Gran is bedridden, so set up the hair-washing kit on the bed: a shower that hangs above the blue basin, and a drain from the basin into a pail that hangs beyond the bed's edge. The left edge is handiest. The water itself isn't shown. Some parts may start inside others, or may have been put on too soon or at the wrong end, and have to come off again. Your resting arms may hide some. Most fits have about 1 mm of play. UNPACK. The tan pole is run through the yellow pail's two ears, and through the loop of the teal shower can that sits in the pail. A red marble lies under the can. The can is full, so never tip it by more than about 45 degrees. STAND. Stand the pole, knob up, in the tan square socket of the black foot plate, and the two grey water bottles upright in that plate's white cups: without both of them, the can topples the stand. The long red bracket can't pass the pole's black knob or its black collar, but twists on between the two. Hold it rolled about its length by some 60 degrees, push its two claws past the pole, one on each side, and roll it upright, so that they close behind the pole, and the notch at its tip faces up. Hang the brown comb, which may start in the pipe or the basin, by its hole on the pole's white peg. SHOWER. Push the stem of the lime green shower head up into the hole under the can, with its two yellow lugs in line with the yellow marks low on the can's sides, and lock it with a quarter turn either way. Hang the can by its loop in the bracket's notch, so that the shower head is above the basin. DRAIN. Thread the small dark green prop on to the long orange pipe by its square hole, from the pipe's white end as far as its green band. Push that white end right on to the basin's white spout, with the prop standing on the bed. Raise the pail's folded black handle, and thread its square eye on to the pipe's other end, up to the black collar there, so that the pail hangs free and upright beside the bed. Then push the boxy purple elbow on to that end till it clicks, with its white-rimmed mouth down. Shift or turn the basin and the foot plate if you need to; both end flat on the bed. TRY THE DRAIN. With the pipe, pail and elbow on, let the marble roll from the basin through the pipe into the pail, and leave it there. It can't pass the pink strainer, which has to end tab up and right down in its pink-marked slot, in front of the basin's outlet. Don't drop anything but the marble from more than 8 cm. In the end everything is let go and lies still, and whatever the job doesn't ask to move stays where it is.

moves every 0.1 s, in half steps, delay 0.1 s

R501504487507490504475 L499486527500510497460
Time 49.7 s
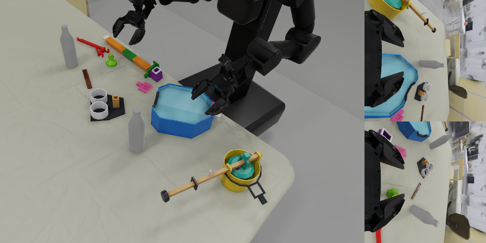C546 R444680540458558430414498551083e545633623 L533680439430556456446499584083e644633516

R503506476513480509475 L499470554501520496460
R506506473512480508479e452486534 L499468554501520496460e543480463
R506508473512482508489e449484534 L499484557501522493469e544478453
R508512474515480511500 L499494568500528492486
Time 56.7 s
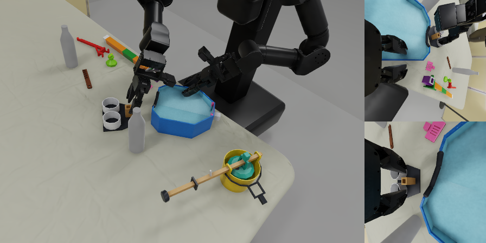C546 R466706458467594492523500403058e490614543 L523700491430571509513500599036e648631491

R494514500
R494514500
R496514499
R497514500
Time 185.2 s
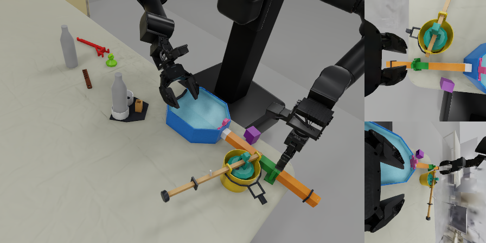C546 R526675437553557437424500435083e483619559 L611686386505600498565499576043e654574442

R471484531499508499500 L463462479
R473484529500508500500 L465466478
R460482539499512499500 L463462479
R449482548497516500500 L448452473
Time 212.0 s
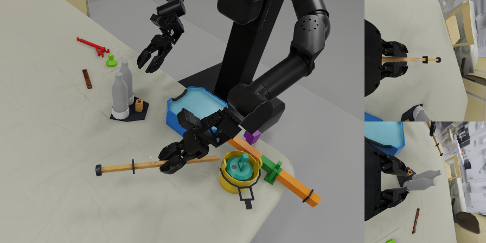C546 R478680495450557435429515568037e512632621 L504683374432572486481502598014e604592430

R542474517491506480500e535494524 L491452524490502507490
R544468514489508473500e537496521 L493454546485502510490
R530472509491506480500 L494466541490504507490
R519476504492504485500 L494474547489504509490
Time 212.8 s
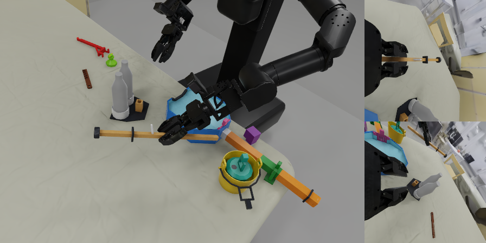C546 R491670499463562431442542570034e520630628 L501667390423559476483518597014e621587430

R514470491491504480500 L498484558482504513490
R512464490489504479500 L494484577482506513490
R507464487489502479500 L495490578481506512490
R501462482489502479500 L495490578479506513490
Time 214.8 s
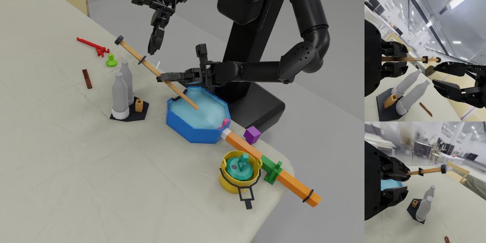C546 R487649481489557419468575558034e510636612 L495658455405493468473570566014e616612440

L498512531490502505490
L497516538493504504490
L500512530493502504490
L501510525493502504490
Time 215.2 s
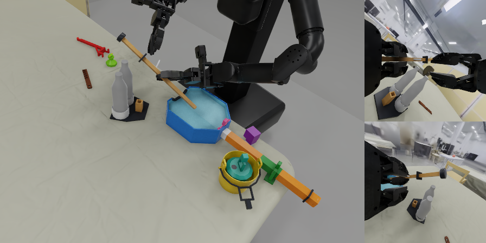C546 R487649481489557419468575558034e510636612 L494660460405488470471573562014e613615443

L499510521
L499510518496500502490e499518516
L498506520494500503490e499518516
L499508518497502503490
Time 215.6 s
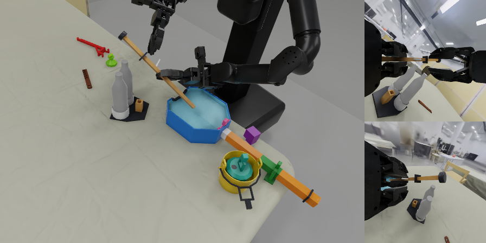C546 R487649481489557419468575558034e510636612 L494661464406485471470575559014e612618445

L499504516497502503490
L502504510
L500504508
L502502504
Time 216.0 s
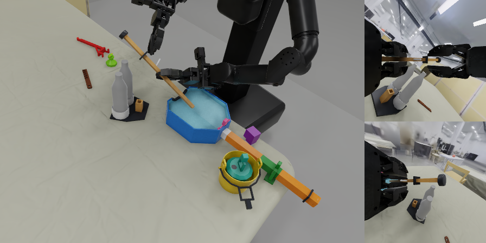C546 R487649481489557419468575558034e510636612 L494662466406483472469575558014e611620446

L500500506
L502500504
L502500504
L502500504
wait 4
R495508479500502497500
R492516465
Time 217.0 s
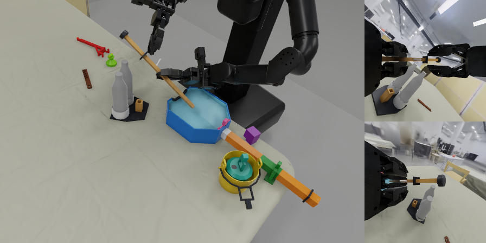C546 R487649480489557419469575558034e510636611 L494662466406483472469575558014e611620446

R496514469
R496512475
R498512476
R501512479
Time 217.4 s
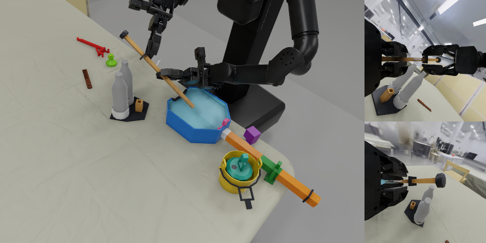C546 R485652475489558419470576558034e509638606 L494662466406483472469575558014e611620446

R504510484
R502508486
R502506486
R502508486
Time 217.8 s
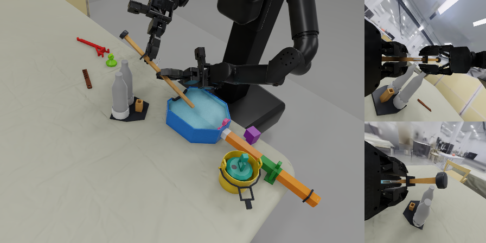C546 R484654472489558419470576558034e509638603 L494662466406483472469575558014e611620446

R504508487
R504508487
R504502493500500500466
R504500496500500500466
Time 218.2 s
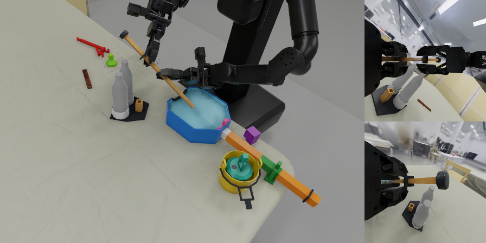C546 R484655470489558419470576558029e509639601 L494662466406483472469575558014e611620446

R504498498499500499475
R504498498500500497487
R504500498501500499487
R504500498500500500487
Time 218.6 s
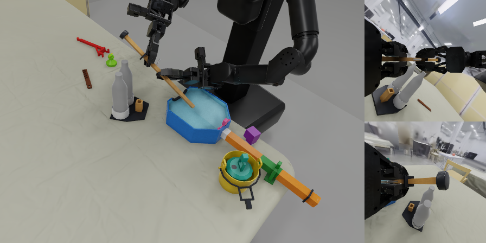C546 R484655470488558419470575558014e509639601 L494662466406483472469575558014e611620446

R504498498
hold
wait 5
L497500500500500500516
L497500500500500500516
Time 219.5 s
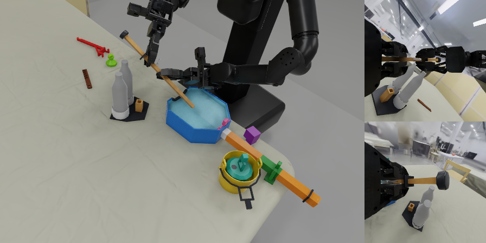C546 R484655470488558419470575558014e509639601 L494662466406483472469575558014e611620446

L500502500500500500514
R494500500 L503504497500498500507
R493500502 L503504497
R493500502
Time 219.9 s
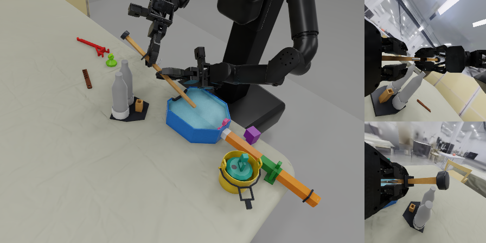C546 R485655469489558419470576558014e509639601 L494661467406482472468575558028e611620446

R494500500
hold
L519504506
L534506510
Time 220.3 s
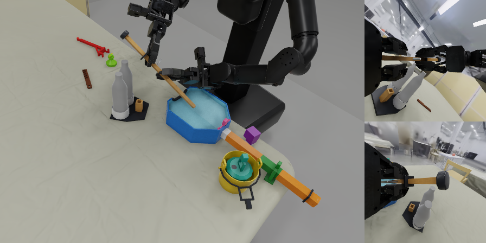C546 R485655469489558419470576558014e509639601 L494662467406482471468575558029e612620447

L539510511
L521506506
L519504506
L520502508
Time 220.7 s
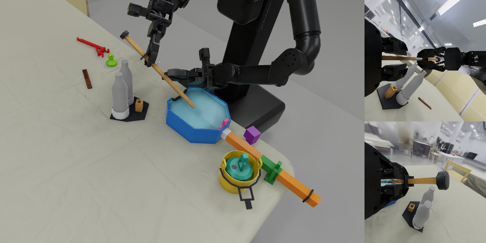C546 R485655469489558419470576558014e509639601 L499663468406482471468575558029e614620447

L521506506
L517502505
L517502505
L516502507
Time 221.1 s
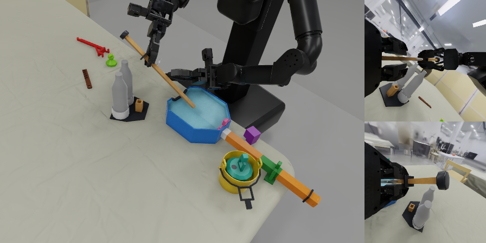C546 R485655469489558419470576558014e509639601 L503663469406482471468575558029e616620447

L516504507e521502506
L513502504e519502506
L507502501
hold
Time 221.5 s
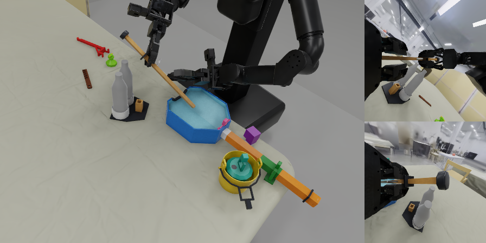C546 R485655469489558419470576558014e509639601 L505664470406483471468575558029e619620448

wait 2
L523496505
L544496511501502499500
L535468503508506491500
L514432491514508488500
